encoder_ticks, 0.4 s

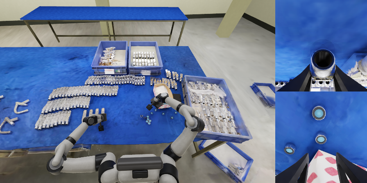R joints 41 155 63 -103 36 -5 -67, 509 -191 74, 5 -7 -100, 81 59 0, 42. L joints 45 105 60 -129 -47 -37 -41, 444 310 22, 54 5 -84, -11 99 -1, 29. Camera -69 18 1013, 63 -3 -77, -4 -100 2
2511,3810,2764,879,2461,1995,1290,42,2556,3242,2730,582,1511,1624,1584,29

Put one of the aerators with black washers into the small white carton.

2558,3828,2757,898,2438,1996,1327,43,2523,3194,2756,565,1548,1565,1543,46
